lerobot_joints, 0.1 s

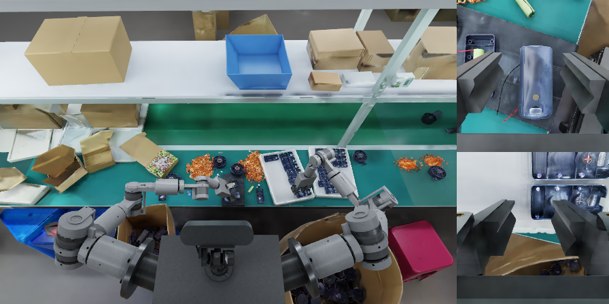R joints 128 -54 -115 -75 52 97 15, 445 -428 72, -1 0 -100, 25 -97 0, 36. L joints 37 90 -11 -69 -42 50 -17, 435 -51 81, 19 -45 -87, -95 -31 -4, 56. Camera -162 -30 1439, 54 1 -84, 0 -100 -1
{"right_j1.pos": 128.0, "right_j2.pos": -53.9, "right_j3.pos": -115.0, "right_j4.pos": -74.8, "right_j5.pos": 51.7, "right_j6.pos": 96.6, "right_j7.pos": 14.7, "right_grip.pos": 48, "left_j1.pos": 36.7, "left_j2.pos": 89.7, "left_j3.pos": -11.4, "left_j4.pos": -69.3, "left_j5.pos": -42.4, "left_j6.pos": 50.2, "left_j7.pos": -17.0, "left_grip.pos": 75}

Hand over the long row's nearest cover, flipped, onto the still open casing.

{"right_j1.pos": 127.5, "right_j2.pos": -53.8, "right_j3.pos": -114.8, "right_j4.pos": -74.6, "right_j5.pos": 51.9, "right_j6.pos": 96.0, "right_j7.pos": 14.1, "right_grip.pos": 48, "left_j1.pos": 36.4, "left_j2.pos": 89.9, "left_j3.pos": -11.4, "left_j4.pos": -69.2, "left_j5.pos": -42.6, "left_j6.pos": 50.3, "left_j7.pos": -17.0, "left_grip.pos": 78}
